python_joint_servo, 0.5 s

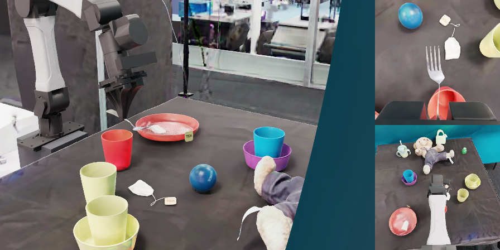R joints -5 84 71 -54 5 13, 298 -33 131, 37 -12 -92, -32 -95 0, 3. Camera 1081 -919 568, -52 77 -37, 83 56 0
arm.servo_j([-0.091, 1.467, 1.239, -0.946, 0.091, 0.222])
arm.gripper.move(0.003)

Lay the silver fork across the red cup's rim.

arm.servo_j([-0.165, 1.416, 1.112, -0.858, 0.070, 0.162])
arm.gripper.move(0.000)
